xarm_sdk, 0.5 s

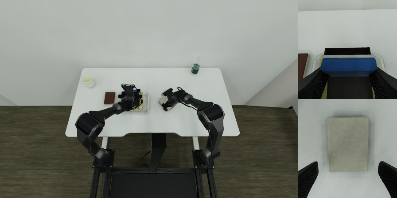R 357 -116 46, 20 13 -97, 54 -84 0, 99. L 395 151 140, 74 -1 -68, 0 -100 1, 64. Camera -161 32 1033, 50 0 -87, 1 -100 1
right.set_servo_cartesian([357.2, -116.2, 46.1, -179.9, -13.8, 32.6])
right.set_gripper_position(842)
left.set_servo_cartesian([394.8, 151.3, 140.1, 178.9, -47.5, 1.0])
left.set_gripper_position(547)

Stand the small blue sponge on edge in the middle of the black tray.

right.set_servo_cartesian([358.8, -116.6, 34.5, -179.7, -13.3, 32.5])
right.set_gripper_position(848)
left.set_servo_cartesian([393.9, 152.7, 128.1, 179.4, -47.0, 1.2])
left.set_gripper_position(198)
